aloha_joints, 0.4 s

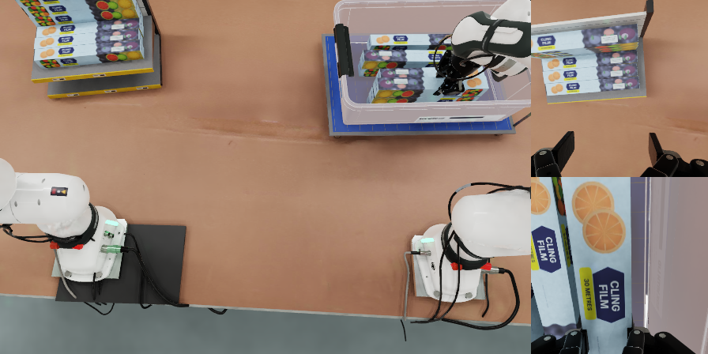R joints -4 -4 5 -143 19 137 73, 459 -486 166, -2 20 -98, -100 -7 0, 37. L joints 2 -5 -9 -91 2 88 -10, 528 483 510, 3 3 -100, 7 -100 -3, 80. Camera -196 -1 1142, 33 1 -94, 5 -100 0
[0.035, -0.083, -0.152, -1.583, 0.031, 1.532, -0.166, 0.90, -0.077, -0.067, 0.079, -2.489, 0.328, 2.394, 1.267, 0.42]

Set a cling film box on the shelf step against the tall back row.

[0.004, -0.093, -0.204, -1.652, -0.022, 1.567, -0.468, 0.90, -0.092, -0.209, 0.075, -2.411, 0.279, 2.178, 1.332, 0.00]
